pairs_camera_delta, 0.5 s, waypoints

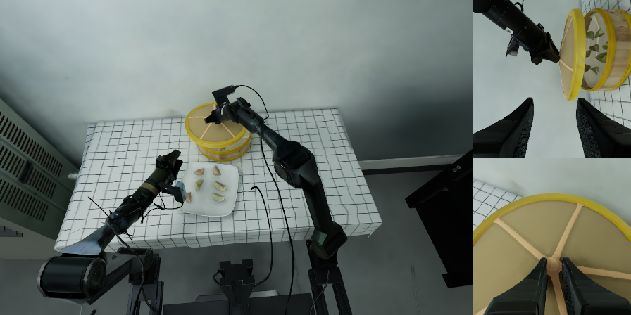R -81 -166 989, -38 -6 92, 86 -38 33, 15. L -200 2 833, 45 -68 58, -4 63 77, 41. Camera 916, -2 -55 -83

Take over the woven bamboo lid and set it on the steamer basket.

R: position x=+16 y=-4 z=+25 rotation rx=+4.7 ry=+0.5 rz=-4.5 grip=-15 | L: position x=-2 y=+4 z=+3 rotation rx=-0.7 ry=+0.0 rz=-0.3 grip=+1
